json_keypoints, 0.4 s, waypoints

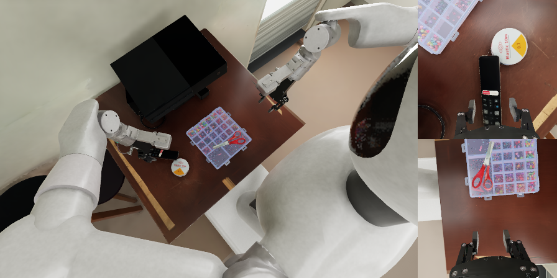R 270 -184 163, 0 39 -92, 100 -1 0, 41. L 414 223 68, -26 -22 -94, -67 75 1, 56. Camera 142 185 800, 23 -19 -95, -63 -78 0
{"right": {"points": [270.0, -230.2, 273.1, 240.0, -183.3, 162.5, 300.7, -183.9, 162.5]}, "left": {"points": [444.4, 249.2, 180.7, 388.3, 251.1, 68.0, 439.0, 194.3, 67.5]}}

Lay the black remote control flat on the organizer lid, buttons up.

{"right": {"points": [269.6, -230.2, 272.9, 239.1, -183.2, 162.3, 301.3, -183.9, 162.4]}, "left": {"points": [461.1, 224.0, 143.5, 390.4, 248.7, 42.2, 438.1, 191.2, 24.0]}}
